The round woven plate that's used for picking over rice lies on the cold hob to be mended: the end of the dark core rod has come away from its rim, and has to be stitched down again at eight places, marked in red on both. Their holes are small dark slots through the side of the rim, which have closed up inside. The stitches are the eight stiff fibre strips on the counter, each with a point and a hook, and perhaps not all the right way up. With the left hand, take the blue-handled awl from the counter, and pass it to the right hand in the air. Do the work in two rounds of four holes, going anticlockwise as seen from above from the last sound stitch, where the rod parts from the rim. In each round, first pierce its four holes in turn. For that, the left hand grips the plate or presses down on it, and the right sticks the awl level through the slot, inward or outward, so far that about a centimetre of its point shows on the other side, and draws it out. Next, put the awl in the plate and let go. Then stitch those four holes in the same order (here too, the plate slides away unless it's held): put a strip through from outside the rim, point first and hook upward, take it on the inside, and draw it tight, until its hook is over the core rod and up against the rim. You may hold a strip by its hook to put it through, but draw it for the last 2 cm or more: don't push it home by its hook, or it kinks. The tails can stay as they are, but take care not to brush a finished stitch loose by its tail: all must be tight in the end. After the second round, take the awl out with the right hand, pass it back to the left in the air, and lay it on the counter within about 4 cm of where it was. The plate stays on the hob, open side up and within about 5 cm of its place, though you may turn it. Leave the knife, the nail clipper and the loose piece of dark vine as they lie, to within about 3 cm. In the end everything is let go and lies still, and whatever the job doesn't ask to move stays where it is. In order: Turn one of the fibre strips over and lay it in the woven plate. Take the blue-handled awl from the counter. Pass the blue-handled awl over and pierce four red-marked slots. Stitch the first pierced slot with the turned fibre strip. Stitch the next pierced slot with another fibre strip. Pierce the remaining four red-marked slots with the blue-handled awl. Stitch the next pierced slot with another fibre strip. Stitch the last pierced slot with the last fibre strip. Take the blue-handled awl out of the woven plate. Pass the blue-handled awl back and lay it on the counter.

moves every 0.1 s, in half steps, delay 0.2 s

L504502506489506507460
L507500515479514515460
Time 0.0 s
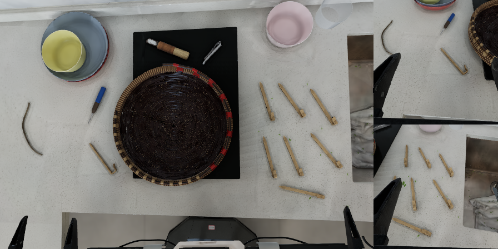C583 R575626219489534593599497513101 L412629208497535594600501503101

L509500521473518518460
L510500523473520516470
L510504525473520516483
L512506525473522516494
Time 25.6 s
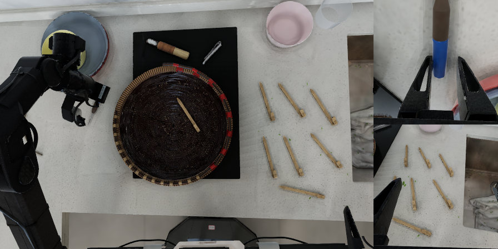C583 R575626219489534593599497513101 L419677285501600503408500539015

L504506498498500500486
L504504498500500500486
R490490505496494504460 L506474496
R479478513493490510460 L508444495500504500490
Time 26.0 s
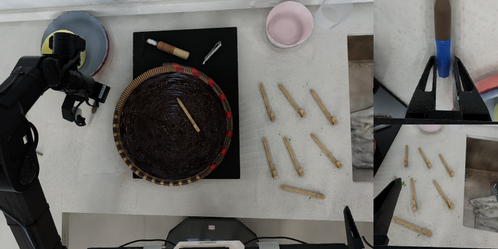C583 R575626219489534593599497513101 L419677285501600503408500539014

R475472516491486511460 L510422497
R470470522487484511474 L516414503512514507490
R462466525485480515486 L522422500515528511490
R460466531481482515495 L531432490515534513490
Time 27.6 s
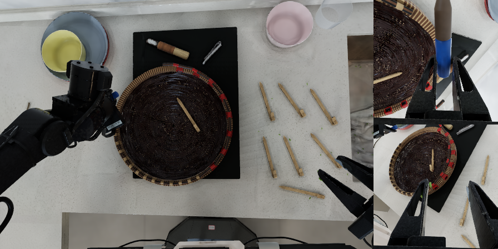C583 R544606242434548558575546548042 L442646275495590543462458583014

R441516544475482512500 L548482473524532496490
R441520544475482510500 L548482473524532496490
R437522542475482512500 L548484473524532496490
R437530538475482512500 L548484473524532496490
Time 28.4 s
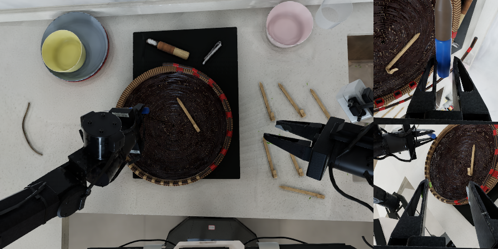C583 R522610256415545527553571547042 L462642267524572565499433574014

R434550526473484508500 L546484475524532496490
R432552521473482510500 L548484473524532496490
R433558519473482508500 L548486475522532496490
R433562513473482508500 L548490473520532495490
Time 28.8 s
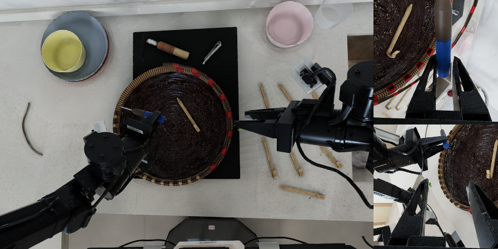C583 R510616260409541510542582540042 L472639262542560568513422561014

R435562510473484508500 L544490475520530497490
R458548505482490503500 L529492484514520497490
R464544502486490501500 L523492488512516497490
R466536500486490503500 L523492488512516499490
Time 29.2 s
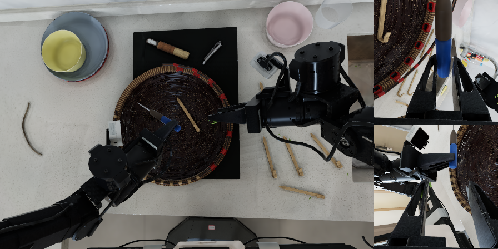C583 R498625263407536495533589531042 L481638258557550565523414546014

R464534500486492505500 L525492486512516497490
R470536498488492503500 L521492489510514497490
R482524499494494502500 L510494495506508498490
R492512499 L510494495506508498490
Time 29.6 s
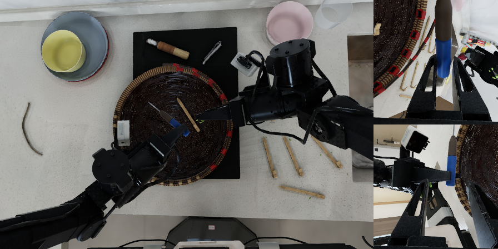C583 R493630262406533488529592526042 L485637256564545562526411538014

R498504500 L515490493508510499490
L515492491508510499490
L515492493508510499490
L513494493506510498490
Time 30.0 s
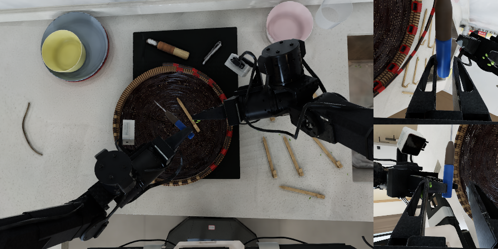C583 R492631263407533487529592525042 L488636255568543560528410532014

L513492493506510498490
L510490495506508496490
L506492498504504496490
L500496500
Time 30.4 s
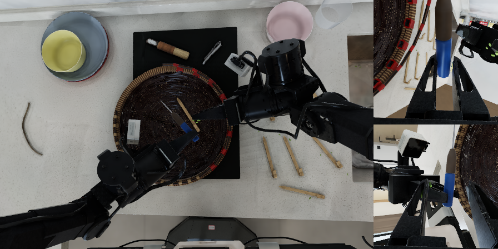C583 R492631263407533486529592525042 L490636253572540557530408527014

L498496500
L498494500
L498494500
L498494500
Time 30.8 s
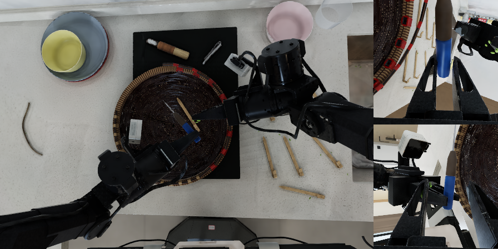C583 R492631263407533486529592525042 L491636253572540557529408527014

L500496500
hold
L500496502
hold
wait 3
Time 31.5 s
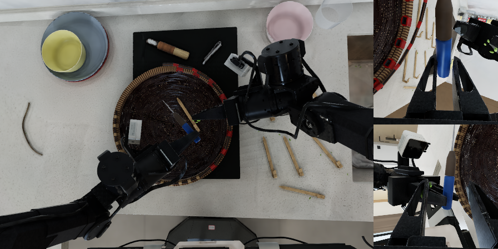C583 R492631263407533486529592525042 L491636253572539557529408526014

R472514494494502496500
R447526490491504491500
R445528488492500493500
R459522491
R468518496
R478512498
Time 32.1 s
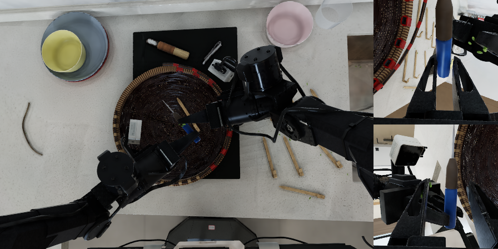C583 R483635260408536485532592521042 L491636253572539557529408526014

R488506497
R496502502500502500460
R498500502500502500460
R500500502500502500472
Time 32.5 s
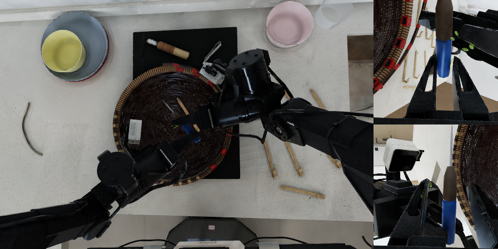C583 R481636260408536485533592521021 L491636253572539557529408526014

R500500500500500500487
R500500500500500500487
R500500500500500500487
L500500500500500500525
L500500500500500500525
L500500500500500500519
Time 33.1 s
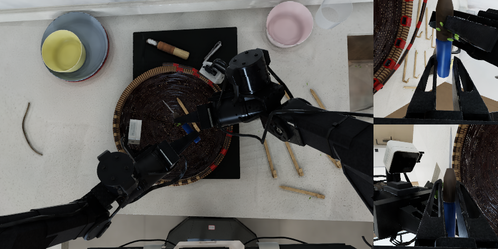C583 R481636261408536486533592521013 L491636253572539557529408526018

hold
hold
hold
hold
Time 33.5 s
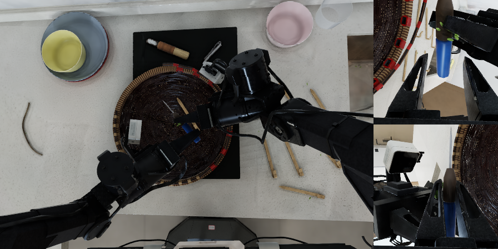C583 R481636260408536486533592521013 L490635253572539557529408526037

L477490482500500502500
L454480467
L445476460500498504500
R506506494511496491490 L446500470497500518500
R513512489523494482490 L447520484494500532500
R515510483526492478490 L444526494491498537500
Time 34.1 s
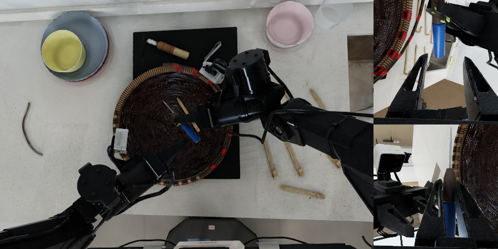C583 R481637260409539486535591524013 L483632247572542556533409525037

R513500483528490478490 L446520500493498538500
R515500483530490478490 L448520500495498538500
R513500485529490480490 L448522500495496538500
R515500483527490480490 L448524500493498538500
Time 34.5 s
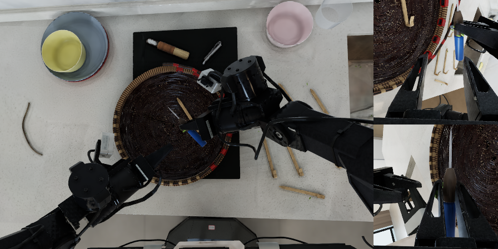C583 R484641257418556490547577543013 L472637246557562554557423529037

R515504481528490478490 L448524500493498538500
R515506481528490478490 L448522500493498538500
R515504481528490478490 L448524498493498538500
R515504481528490478490 L448524498493498538500
